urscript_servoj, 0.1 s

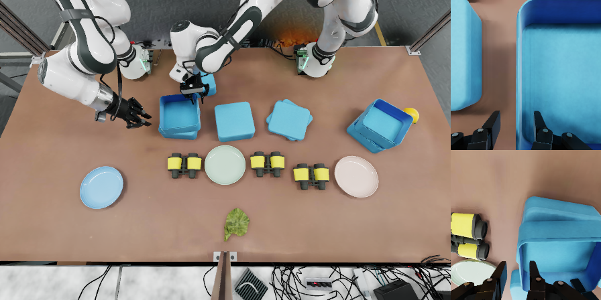R joints 14 -8 0 -144 42 134 68, 430 -322 209, -5 46 -88, -99 -12 0, 30. L joints -64 39 -9 -89 22 128 -91, 273 -129 116, 20 2 -98, 12 -99 0, 42. Camera 823 19 936, -33 -1 -94, 0 100 -1
servoj([0.2392, -0.1404, 0.0033, -2.5144, 0.7280, 2.3465, 1.1865]) # right
rq_move(169) # right
servoj([-1.1088, 0.6761, -0.1650, -1.5574, 0.3894, 2.2350, -1.5957]) # left
rq_move(135) # left

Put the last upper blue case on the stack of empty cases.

rq_move(168) # right
servoj([-1.1186, 0.6816, -0.1572, -1.5507, 0.3928, 2.2353, -1.6010]) # left
rq_move(136) # left
